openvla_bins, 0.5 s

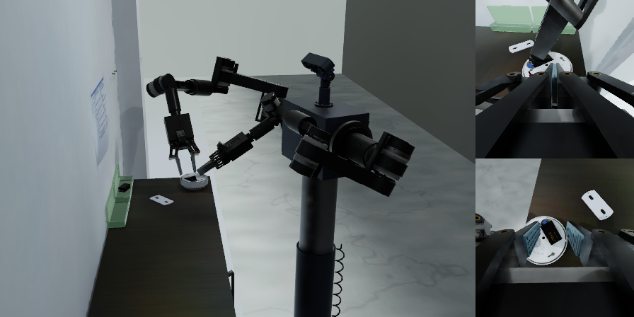R -182 41 1997, 22 95 -21, -96 17 -23, 43. L -132 45 2037, -82 57 0, -23 -33 91, 0. Base. Head 0 40. Camera 793, 0 -94 -34

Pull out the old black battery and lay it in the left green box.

131 129 127 132 78 123 127 128 128 128 128 128 128 0 128 128 128 128 128
